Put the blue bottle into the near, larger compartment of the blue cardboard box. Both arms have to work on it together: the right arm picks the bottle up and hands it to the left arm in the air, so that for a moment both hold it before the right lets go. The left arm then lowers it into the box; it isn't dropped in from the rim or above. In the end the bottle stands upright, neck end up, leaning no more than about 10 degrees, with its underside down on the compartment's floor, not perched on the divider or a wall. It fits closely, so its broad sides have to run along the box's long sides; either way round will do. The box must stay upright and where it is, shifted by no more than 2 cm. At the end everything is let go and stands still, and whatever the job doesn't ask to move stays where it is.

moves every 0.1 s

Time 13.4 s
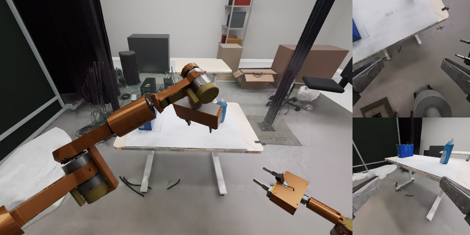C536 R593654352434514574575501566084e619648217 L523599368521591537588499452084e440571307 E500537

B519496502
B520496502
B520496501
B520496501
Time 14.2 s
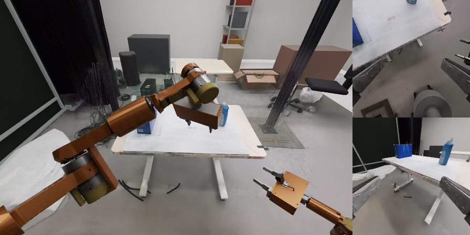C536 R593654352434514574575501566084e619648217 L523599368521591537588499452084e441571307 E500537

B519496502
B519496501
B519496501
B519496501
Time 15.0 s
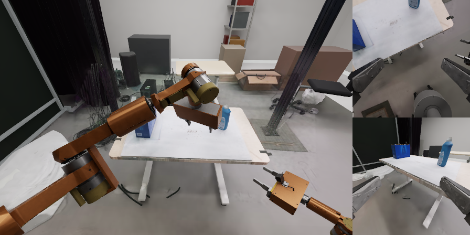C536 R593654352434514574575501566084e619648217 L523599368521591537588499452084e441571307 E500537

B519496502
B519496501
B519496501
B519496501
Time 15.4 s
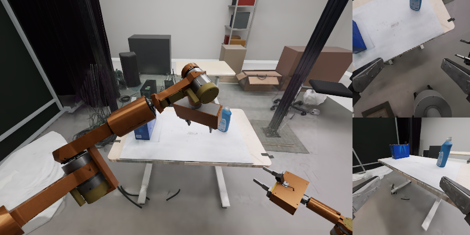C536 R593654352434514574575501566084e619648217 L523599368521591537588499452084e440571307 E500537

B519496501
B519496501
B519496502
B519496502
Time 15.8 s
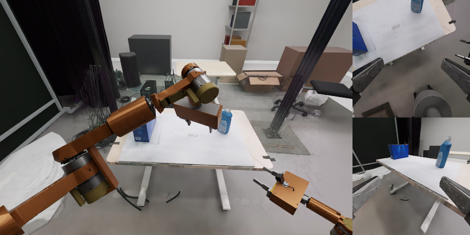C536 R593654352434514574575501566084e619648217 L523599368521591537588499452084e441571307 E500537

B519496502
B519496501
B519496501
B519496501
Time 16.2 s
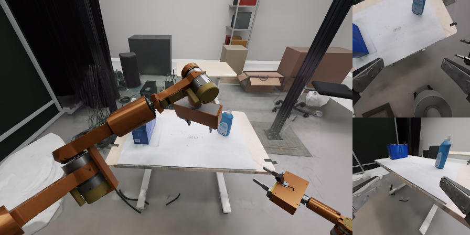C536 R593654352434514574575501566084e619648217 L523599368521591537588499452084e440571307 E500537

B519496502
B519496502
B519496501
B519496501
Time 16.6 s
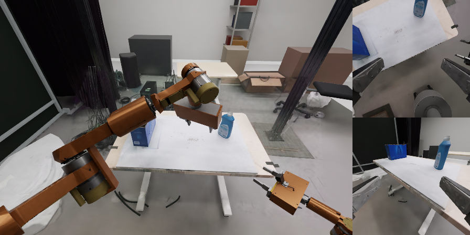C536 R593654352434514574575501566084e619648217 L523599368521591537588499452084e440571307 E500537

B519496501
B519496502
B519496502
B519496501
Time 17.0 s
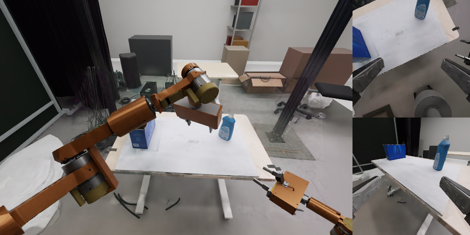C536 R593654352434514574575501566084e619648217 L523599368521591537588499452084e440571307 E500537

B519496501
B519496501
B519496502
B519496501
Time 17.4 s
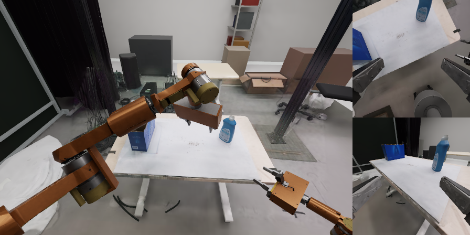C536 R593654352434514574575501566084e619648217 L523599368521591537588499452084e440571307 E500537

B519496502
B519496502
B519496501
B519496501
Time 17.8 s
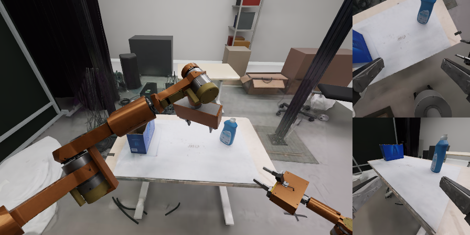C536 R593654352434514574575501566084e619648217 L523599368521591537588499452084e440571307 E500537

B519496501
B519496501
B519496502
B519496502
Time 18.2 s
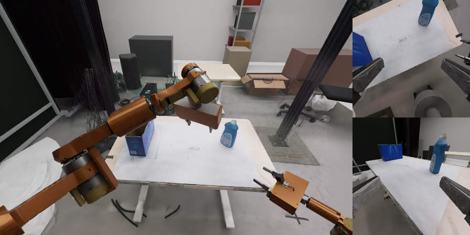C536 R593654352434514574575501566084e619648217 L523599368521591537588499452084e441571307 E500537

B519496501
B519496501
B519496501
B519496502
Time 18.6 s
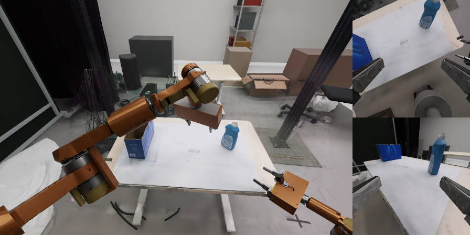C536 R593654352434514574575501566084e619648217 L523599368521591537588499452084e440571307 E500537

B519496502
B519496502
B519496501
B519496501
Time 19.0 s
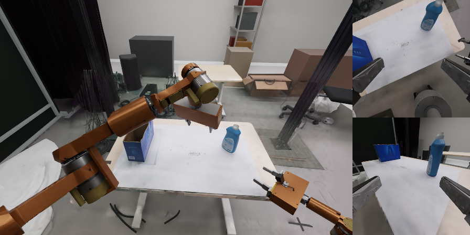C536 R593654352434514574575501566084e619648217 L523599368521591537588499452084e440571307 E500537

B519496501
B519496501
B519496501
B519496501
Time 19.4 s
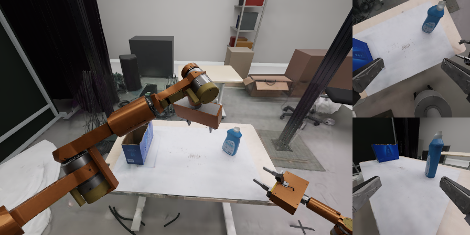C536 R593654352434514574575501566084e619648217 L523599368521591537588499452084e440571307 E500537

B519496502
B519496502
B519496502
B519496501
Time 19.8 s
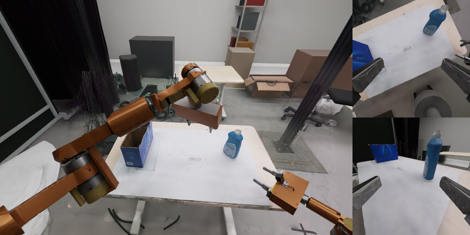C536 R593654352434514574575501566084e619648217 L523599368521591537588499452084e440571307 E500537

B519496501
B519496501
B519496501
B519496502
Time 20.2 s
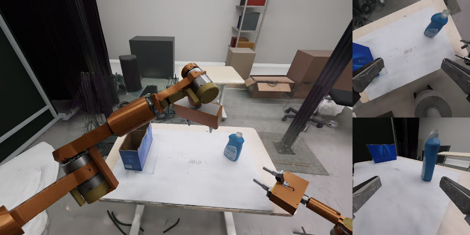C536 R593654352434514574575501566084e619648217 L523599368521591537588499452084e440571307 E500537

B519496502
B519496502
B519496501
B519496501
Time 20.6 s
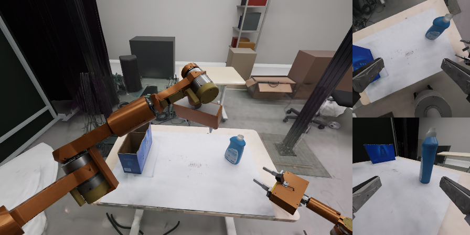C536 R593654352434514574575501566084e619648217 L523599368521591537588499452084e440571307 E500537

B520496501
B520496501
B519496501
B519496502
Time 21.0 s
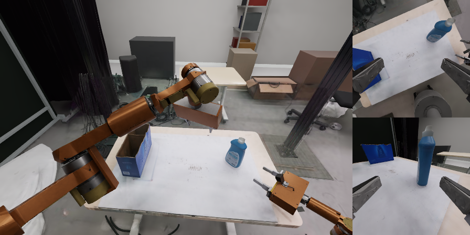C536 R593654352434514574575501566084e619648217 L523599368521591537588499452084e440571307 E500537

B519496502
B519496502
B519496501
B519496501
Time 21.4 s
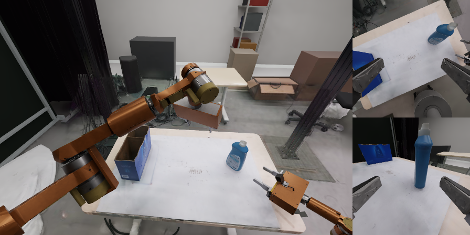C536 R593654352434514574575501566084e619648217 L523599368521591537588499452084e440571307 E500537

B519496501
B519496502
B519496502
B514496501
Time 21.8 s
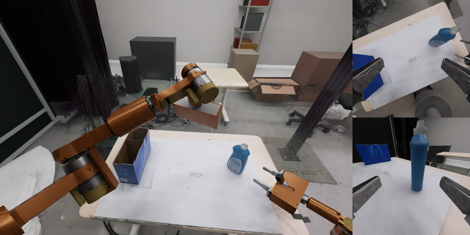C536 R593654352434514574575501566084e619648217 L523599368521591537588499452084e440571307 E500537

B509497500
B505498500
hold
hold
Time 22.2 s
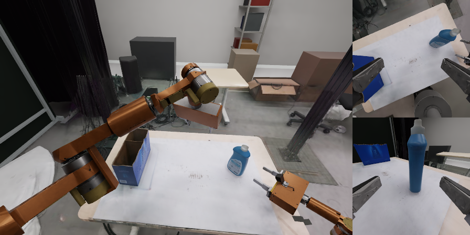C536 R593654352434514574575501566084e619648217 L523599368521591537588499452084e440571307 E500537

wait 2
R498502505
R495504510
R495503509500501500500
R495502509
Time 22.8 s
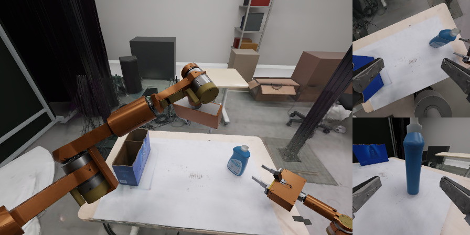C536 R593654356435514575576501565084e618648220 L523599368521591537588499452084e440571307 E500537

R494503511500502500500
R495503509
R495503509
R494503511
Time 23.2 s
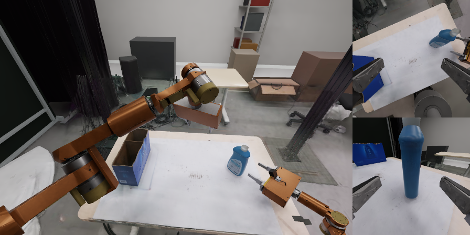C536 R590655360436514576577501564084e615648223 L523599368521591537588499452084e440571307 E500537

R495502509500501500500
R495502509
R493503511
R494502509500501500500
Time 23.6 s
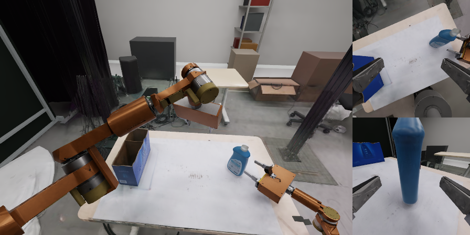C536 R588657364437514577578501563084e613649227 L523599368521591537588499452084e441571307 E500537

R494502509500501500495
R493502510500501500495
R494501509
R493502509500500500494
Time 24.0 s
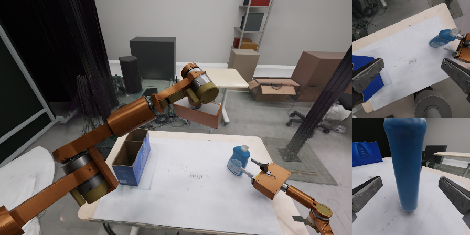C536 R585657368438514577578501562079e611649230 L523599368521591537588499452084e440571307 E500537

R492502510500500500494
R493501508
R493501508500500500494
R493502510500500500494
